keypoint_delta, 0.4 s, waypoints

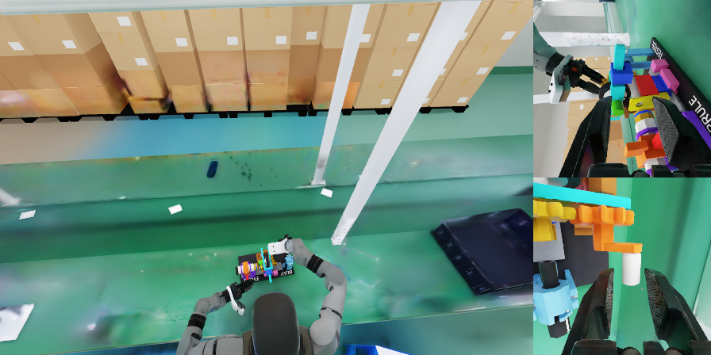R 53 994 448, -35 84 42, -16 -50 85, 26. L -73 1020 281, 86 18 47, -15 98 -8, 36. Camera 1129, -1 75 66, 100 1 0

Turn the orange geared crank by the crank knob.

R529485492496502498496496506 L500500500501496500499505499
